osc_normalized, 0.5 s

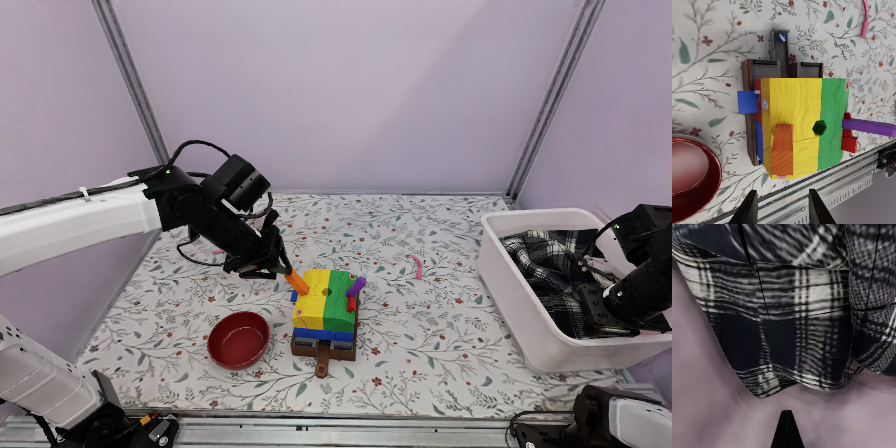R 138 -418 157, 18 -1 -98, -11 -99 -1, 0. L 227 125 198, 18 -47 -87, -8 -88 46, 34. Camera -172 9 649, 77 2 -64, 2 -100 -1

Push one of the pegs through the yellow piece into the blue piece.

[0.170, -0.001, 0.147, -0.007, -0.104, 0.004, 1.00, 0.000, 0.000, 0.000, 0.000, 0.000, 0.000, 0.28]
